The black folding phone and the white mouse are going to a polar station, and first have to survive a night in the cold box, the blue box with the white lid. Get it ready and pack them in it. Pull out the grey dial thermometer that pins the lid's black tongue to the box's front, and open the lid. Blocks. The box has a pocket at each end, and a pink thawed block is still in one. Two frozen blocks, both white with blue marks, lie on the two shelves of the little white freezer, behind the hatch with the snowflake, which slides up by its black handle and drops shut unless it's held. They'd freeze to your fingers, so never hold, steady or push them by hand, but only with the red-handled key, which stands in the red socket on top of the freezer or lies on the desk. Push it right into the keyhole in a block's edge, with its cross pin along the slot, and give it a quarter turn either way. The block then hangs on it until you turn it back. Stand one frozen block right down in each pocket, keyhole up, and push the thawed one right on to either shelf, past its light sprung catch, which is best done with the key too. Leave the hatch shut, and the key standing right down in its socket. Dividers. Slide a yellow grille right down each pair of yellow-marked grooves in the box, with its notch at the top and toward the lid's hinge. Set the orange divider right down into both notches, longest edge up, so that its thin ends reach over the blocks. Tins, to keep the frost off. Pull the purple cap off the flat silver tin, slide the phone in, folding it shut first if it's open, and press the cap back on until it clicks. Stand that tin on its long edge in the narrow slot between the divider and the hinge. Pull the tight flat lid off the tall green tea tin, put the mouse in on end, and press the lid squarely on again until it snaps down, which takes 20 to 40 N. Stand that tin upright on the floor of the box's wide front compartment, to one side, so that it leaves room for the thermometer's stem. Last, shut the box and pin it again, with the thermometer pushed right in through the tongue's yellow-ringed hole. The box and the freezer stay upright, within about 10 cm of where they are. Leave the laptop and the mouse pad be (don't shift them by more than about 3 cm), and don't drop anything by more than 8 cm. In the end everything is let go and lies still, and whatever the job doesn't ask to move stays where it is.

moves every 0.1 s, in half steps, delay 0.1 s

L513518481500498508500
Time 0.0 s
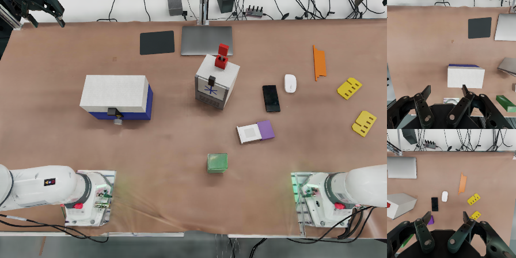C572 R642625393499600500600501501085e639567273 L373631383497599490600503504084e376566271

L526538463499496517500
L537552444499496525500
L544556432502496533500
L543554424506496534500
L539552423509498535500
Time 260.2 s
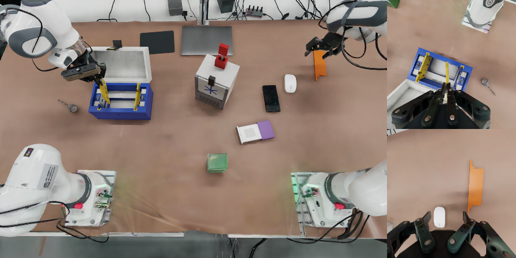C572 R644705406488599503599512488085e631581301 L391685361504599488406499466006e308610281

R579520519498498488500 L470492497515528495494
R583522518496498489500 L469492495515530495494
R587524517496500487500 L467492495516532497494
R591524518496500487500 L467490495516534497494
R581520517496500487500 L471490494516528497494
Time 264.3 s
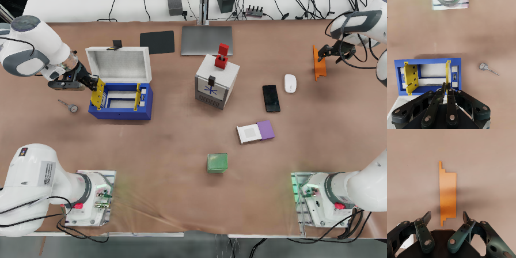C572 R671722410500600499599500487085e634594314 L381693360503600499400503502006e300621270

hold
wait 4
L501504497501500504494
L499508498502500506494
L497508499502502506494
L497508499502502506494
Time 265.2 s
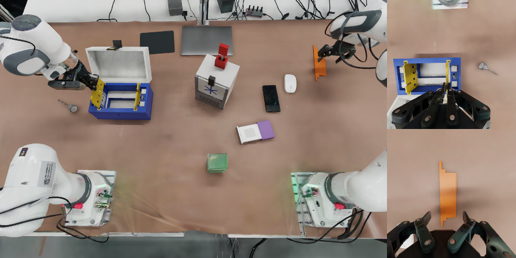C572 R671722410500600499599500487085e634594314 L381692360502600499400502502006e300620270

L496508499
L496508499
L496508499
L496508499
L496508499
L497508499
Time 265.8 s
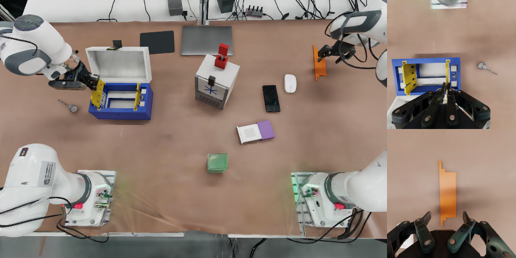C572 R671722410500600499599500487085e634594314 L381693360501600500400501502006e301619271

L499506496
L501504496
hold
hold
hold
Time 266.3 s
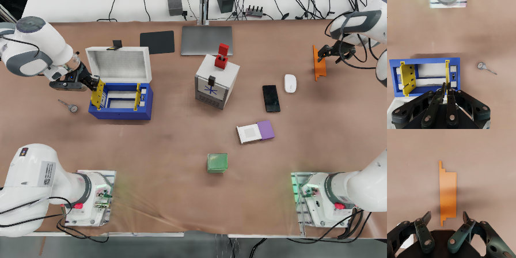C572 R671722410500600499599500487085e634594314 L380693360499600500400499503006e301619271

L498504501
L498508501
L500512500
L502516499
L501518502
L501518502
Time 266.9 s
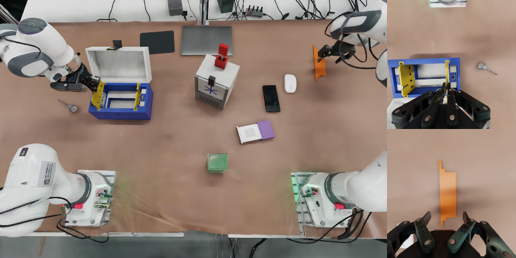C572 R671722410500600499599500487085e634594314 L380695360499600500400499503006e301619271

L499514503
L499508503
L499504503
L499504503
L499504503
L499504503
hold
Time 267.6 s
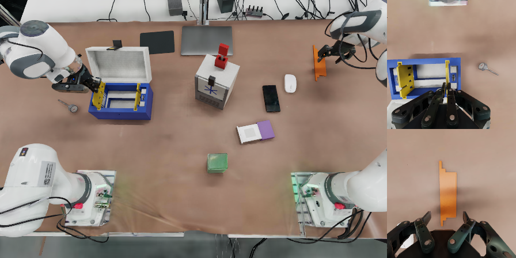C572 R671722410500600499599500487085e634594314 L380697360499600500400499503006e300620271

hold
hold
L499516503
L499532503
L500530500
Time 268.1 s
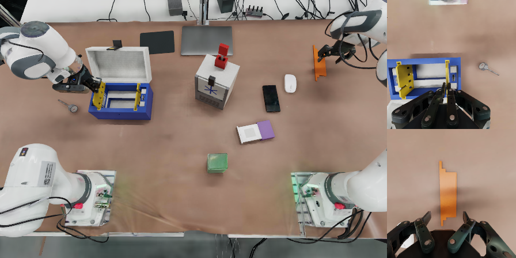C572 R671722410500600499599500487085e634594314 L380698360500600500400500503006e300620271

L500534500
L500532500
L500530500
L500522500
L500518500
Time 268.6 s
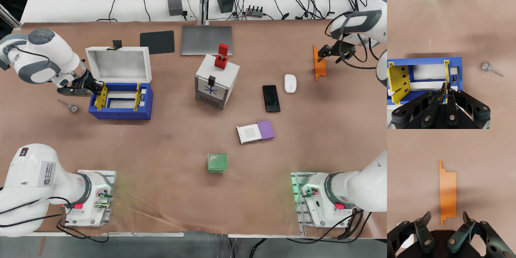C572 R671722410500600499599500487085e634594314 L380704360500600501400500503006e300621271

L500518500
L500520500
L500520500
L500522500
L500518500
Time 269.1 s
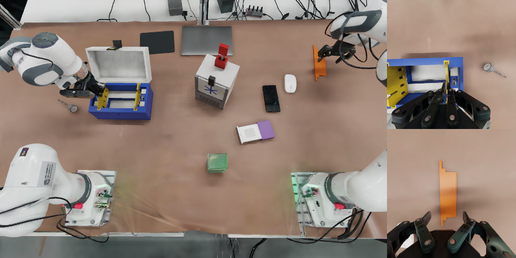C572 R671722410500600499599500487085e634594314 L380708360500600501400500503006e300622272

L500512500
L500506500
L500506500
L500506500
L500506500
L500506500
L500506500
L500506500
L500506500
L500506500
L500506500
L500506500
L500506500
L500506500500500500514
L500506500500500500512
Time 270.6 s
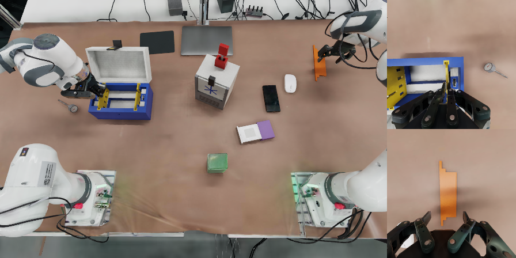C572 R671722410500600499599500487085e634594314 L380709360500600501400500503006e300623272

L500506500500500500512
L507502496
L510494497
L510492497
L508492498
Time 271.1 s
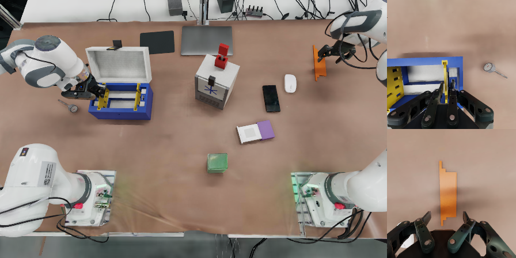C572 R671722410500600499599500487085e634594314 L379710360499600501400499503018e300624272

L506492498
L506492498
L503494497
L503496497
L503498495
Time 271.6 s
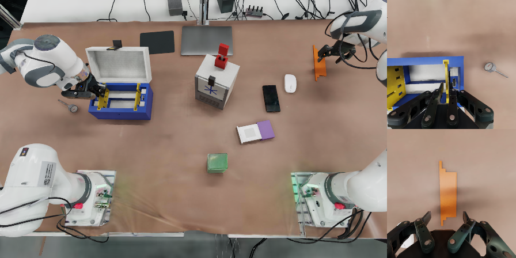C572 R671722410500600499599500487085e634594314 L380710361500600502400500503018e299625272

L501500496
L501500496
hold
hold
hold
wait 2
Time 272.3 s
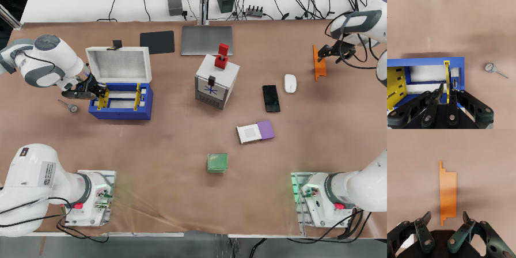C572 R671722410500600499599500487085e634594314 L381709360500600501400500503018e299624273

R500522500
R500540500
R501548502
R500556506
R504558511
R506556513
R507550515
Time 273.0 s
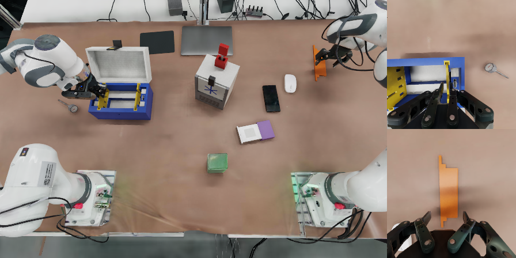C572 R670727408500600498599500486085e634595315 L381709360500600501400500503018e299624273

R507546515
R507538517
R507536517
R508536519
R508538519
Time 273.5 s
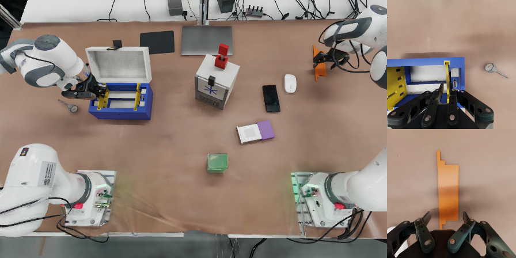C572 R670731408500600498599499486085e634597317 L381709360500600501400500503018e299624273

R508536519
R508532519
R506526519
R507524521
R506520519
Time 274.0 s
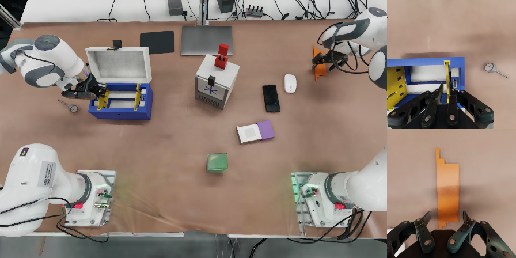C572 R670733408500600499599500486085e634598318 L381709360500600501400500503018e299624273

R507514515
R503508510
R499502504
R498496501
R497494499
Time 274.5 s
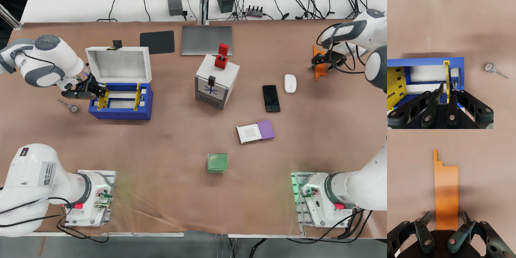C572 R671736410500600499599500487085e635601320 L380709360500600501400500503018e300624273

R499494496
R498496494
R498496494
R498496494
R498496494
R498496494
R498496494
R498496494500502500460
R498496494500502500460
R498496494500502500460
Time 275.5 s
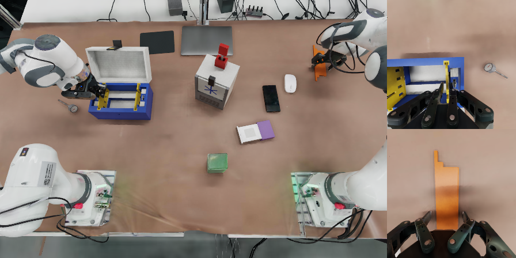C572 R671736411500600499599500487077e635601320 L380709360499600501400499503018e300624273

R498496494500500500460
R496500493500500500460
R496500495500500500460
R497500497500500500460
hold
